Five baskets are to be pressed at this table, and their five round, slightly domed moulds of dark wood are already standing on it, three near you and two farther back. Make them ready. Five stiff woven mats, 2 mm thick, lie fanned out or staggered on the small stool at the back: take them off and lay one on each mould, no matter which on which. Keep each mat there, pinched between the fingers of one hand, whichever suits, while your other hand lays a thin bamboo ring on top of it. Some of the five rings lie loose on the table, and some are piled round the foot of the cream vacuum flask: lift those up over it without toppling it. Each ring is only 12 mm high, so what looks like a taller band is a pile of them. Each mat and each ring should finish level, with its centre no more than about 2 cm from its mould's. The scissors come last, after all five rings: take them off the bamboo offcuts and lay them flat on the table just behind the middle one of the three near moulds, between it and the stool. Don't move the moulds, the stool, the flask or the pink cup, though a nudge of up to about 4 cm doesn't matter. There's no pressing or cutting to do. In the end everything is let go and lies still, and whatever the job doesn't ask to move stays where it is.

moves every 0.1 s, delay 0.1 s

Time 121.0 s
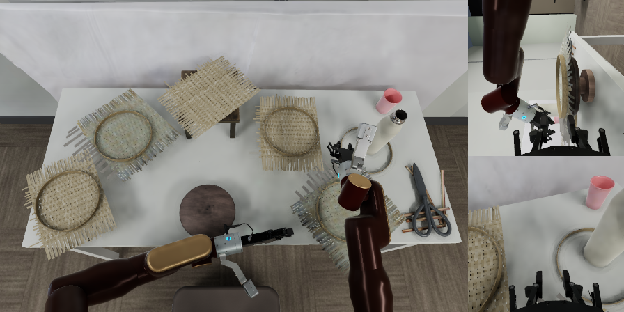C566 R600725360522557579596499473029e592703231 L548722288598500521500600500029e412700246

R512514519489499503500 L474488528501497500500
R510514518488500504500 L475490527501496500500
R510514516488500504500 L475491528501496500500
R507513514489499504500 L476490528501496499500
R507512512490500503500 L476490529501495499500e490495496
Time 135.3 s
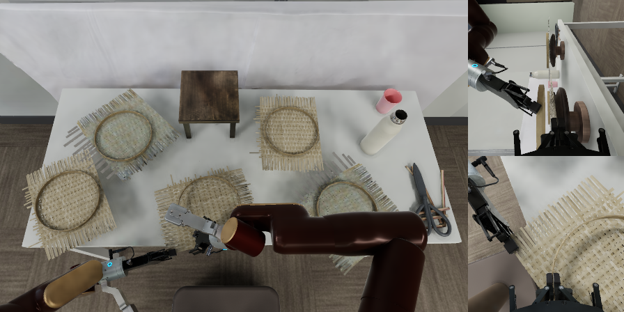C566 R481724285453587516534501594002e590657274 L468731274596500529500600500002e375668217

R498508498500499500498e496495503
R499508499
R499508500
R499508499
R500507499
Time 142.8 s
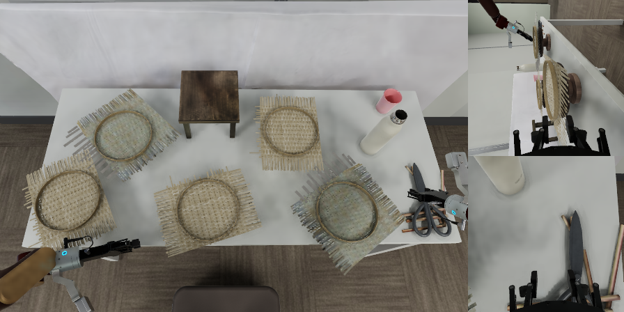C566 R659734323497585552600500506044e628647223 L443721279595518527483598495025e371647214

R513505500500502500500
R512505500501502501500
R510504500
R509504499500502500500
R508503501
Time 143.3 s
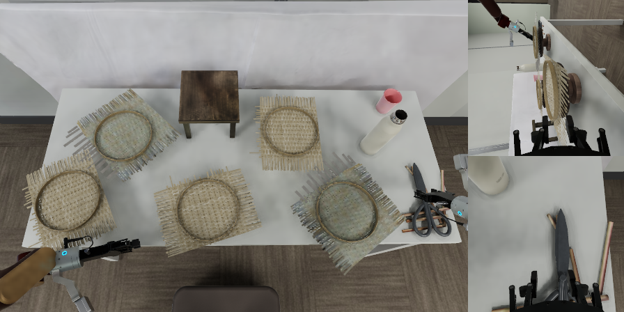C566 R665736323498585553600500503044e627649227 L443721279595518527483598495025e371647214

R508503501500502500500
R508503500
R507503500
R507502500500502500500
R506502500
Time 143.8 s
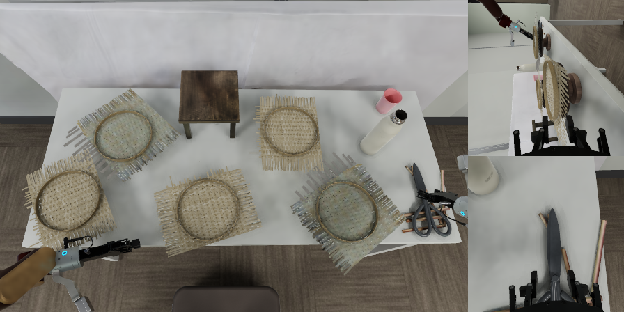C566 R669737323499585553600500501044e626650229 L443721279595518527483598495025e371647214

R503501500
hold
hold
hold
R500502501500500500494
R500503501500500500494
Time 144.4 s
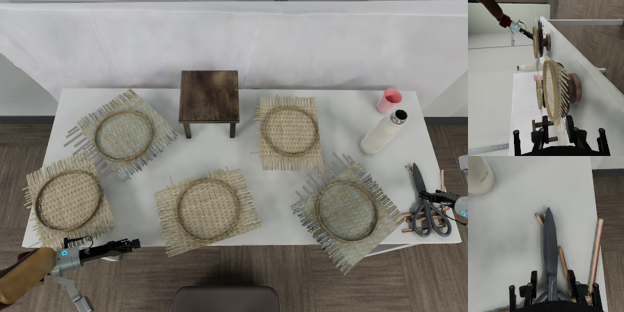C566 R670738323500585553600500500043e626651230 L443721279595518527483598495025e371647214

R500508501500500500490
R500511500500500500493
R500515500500499500495
R501517500
R501516499
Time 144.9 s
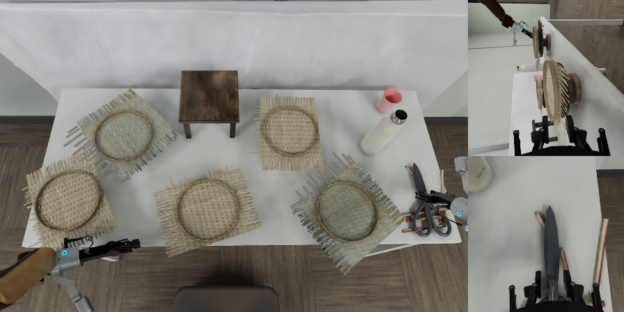C566 R670743324500585553600500501032e625653232 L443721279595518527483598495025e371647214

R501513499
R501507500500499500469
R500503500500499500469
R501500499500500500481
R501500499500500500481
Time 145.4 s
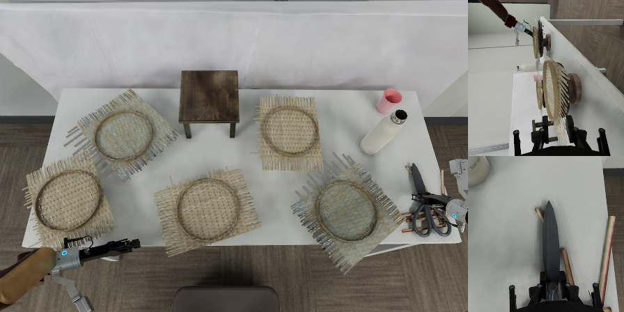C566 R670747324499585553600500502019e624655235 L443721279595518527483598495025e371647214

R501500499500500500481
R501498499
R501496499
R501491500
R501486501
R501484502
R501484502
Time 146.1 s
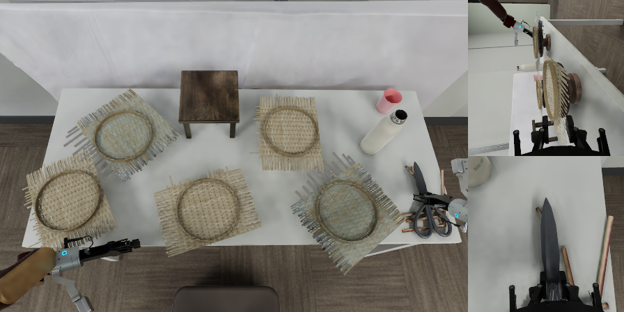C566 R670744323499585552600500502019e625654234 L443721279595518527483598495025e371647214

R501489502
R501493503
R501496502
R501496502
R501497502501500500489
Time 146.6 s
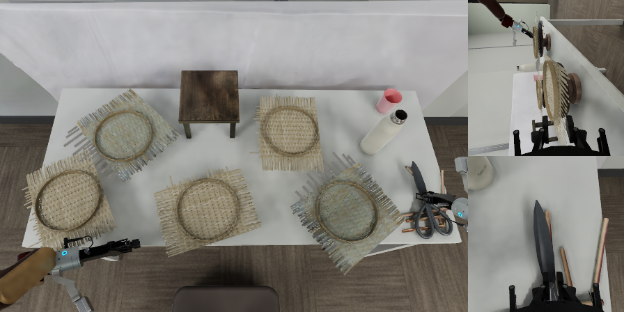C566 R670741323499585553600500502006e625652232 L443721279595518527483598495025e371647214

R500498502
hold
hold
hold
R499500500499499500514
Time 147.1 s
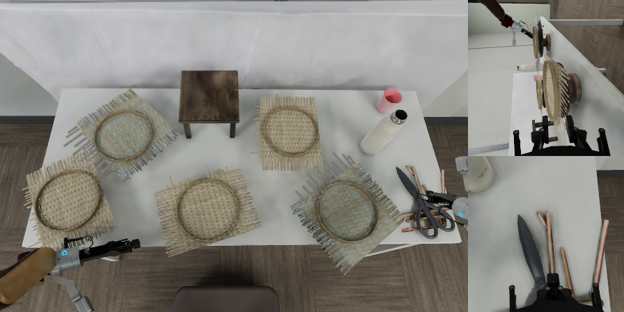C566 R670741324499585553600500502000e625652232 L443721279595518527483598495025e371647214

R498500499499498500511
R496501498499496500520
R494502497498494500512
R494503496497492500519
R492503496497491500513
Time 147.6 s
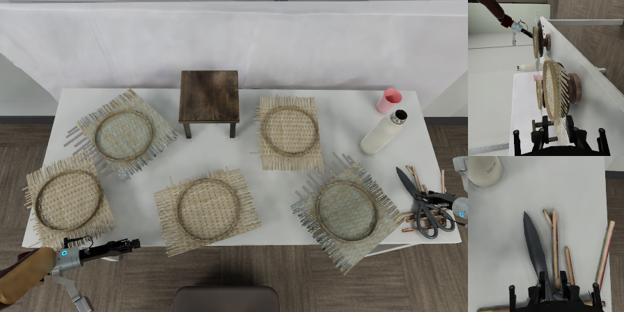C566 R668741323495586551600500509024e625652233 L443721279595518527483598495025e371647214

R492504496497491499513
R493503496497491499507
R494506497497493500500
R496508497498495500500
R497511497498497499496
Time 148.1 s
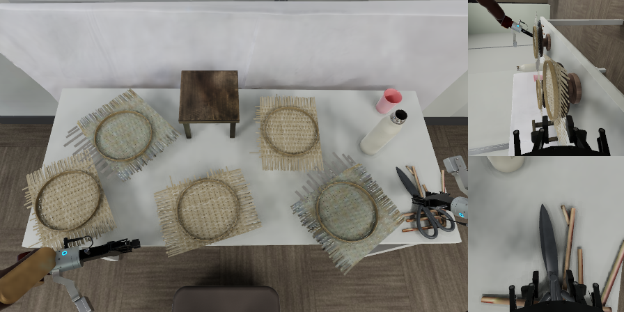C566 R665742321488588547597500523039e624653236 L443721279595518527483598495025e371647214

R499513497
R500510498499499500488
R500507498499500500490
R500504498499500500489
R499503498499500500494
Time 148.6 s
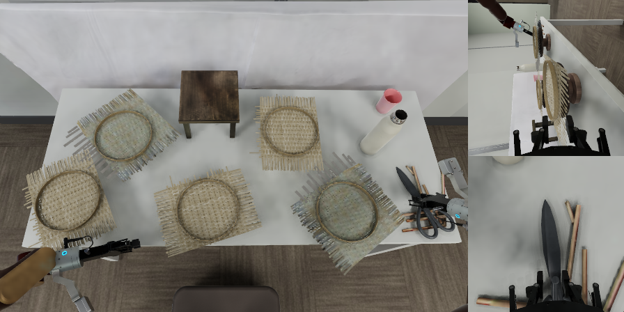C566 R664746321488588546597500525026e623655238 L443721279595518527483598495025e371647214

R499504498
R499505498
R500506498
R500507499
R499506498500500500478
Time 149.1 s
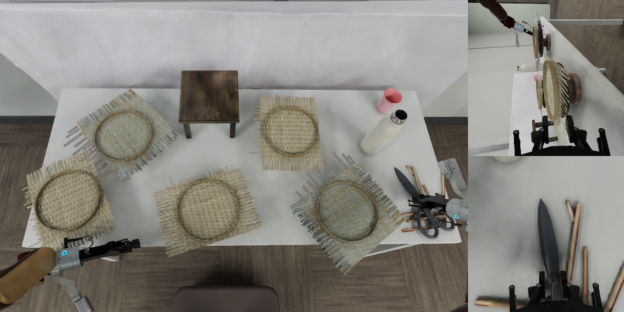C566 R664747321488588546597500525021e623656238 L443721279595518527483598495025e371647214

R498506497499499500479
R497505496498499500485
R497505497498499500485
R497505497498499500485
R497504497
R497503497
R497499497
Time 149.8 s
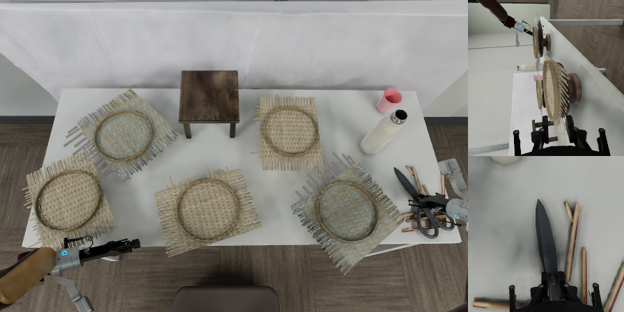C566 R665747322489588547597499525016e623656238 L443721279595518527483598495025e371647214

R498496497
R500491498
R502486500500501500486
R501486500
R501488500
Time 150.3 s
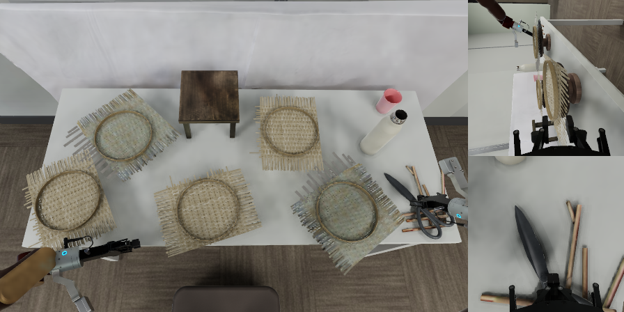C566 R664744321488589545597500525000e624654236 L443721279595518527483598495025e371647214

R500500500
R500500500
hold
R501498500
R502499499
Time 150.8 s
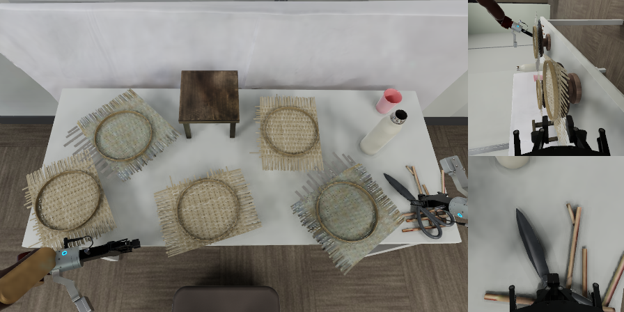C566 R663742321488588545597500525000e624652235 L443721279595518527483598495025e371647214

R502499499
R502499499499499499514
R501499499498497498510
R499500498496494496516
R499500497495491495508
R497499497493487494515
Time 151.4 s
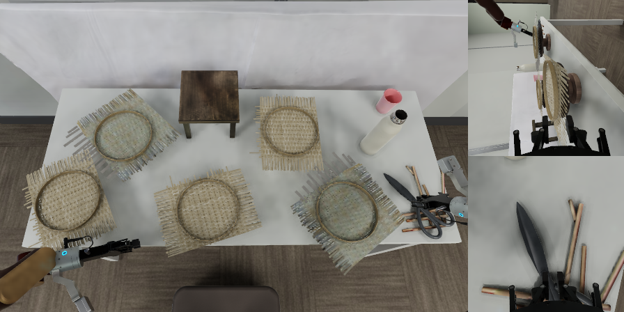C566 R664742319489591540595497531015e624652236 L443721279595518527483598495025e371647214

R498500496492486492511
R498499497492486493510
R498500496492485494505
R499499498494488495500
R500499497495491496500
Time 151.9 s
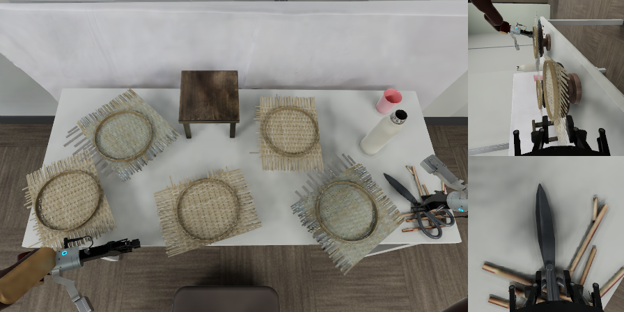C566 R663743317493596525584492554031e622651241 L443721279595518527483598495025e371647214

R500499498497495498500
hold
hold
hold
R501501500
R500502501
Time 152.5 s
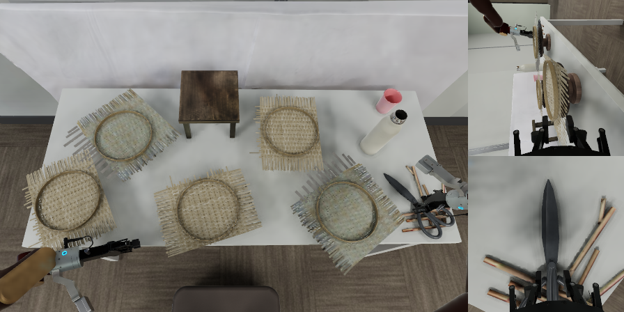C566 R663743316494597522580492559032e621651243 L443721279595518527483598495025e371647214

R499506501
R499509501
R499510501
R500509502
R500508502
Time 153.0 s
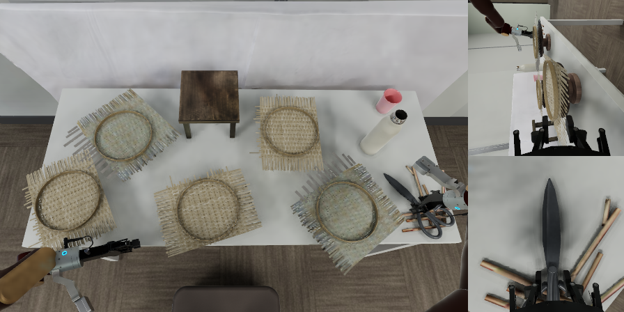C566 R663746317494598521580492560032e620653245 L443721279595518527483598495025e371647214

R499505501
R499505501
R499506502
R499506502
R500503502
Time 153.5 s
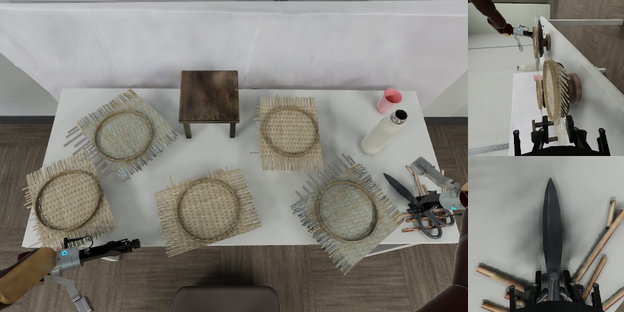C566 R662749317494598521580492560032e618655247 L443721279595518527483598495025e371647214

hold
hold
hold
hold
R500500500500500500468
